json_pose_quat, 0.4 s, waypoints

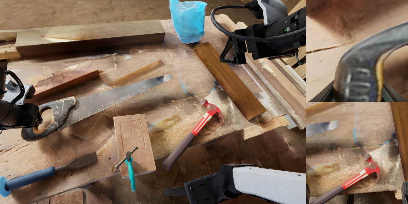R 274 -322 320, 46 0 -89, 1 -100 0, 98. L 347 267 40, 23 -5 -97, -14 -99 2, 45. Camera 53 1 567, 46 -24 -85, -26 -96 13
{"right": {"position": [0.274, -0.322, 0.320], "rotation": [0.001, 0.972, 0.003, 0.234], "gripper": 0.098}, "left": {"position": [0.347, 0.267, 0.040], "rotation": [0.018, 0.990, -0.070, 0.120], "gripper": 0.045}}

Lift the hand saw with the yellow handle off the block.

{"left": {"position": [0.353, 0.268, 0.019], "rotation": [0.005, 0.989, -0.053, 0.135], "gripper": 0.000}}
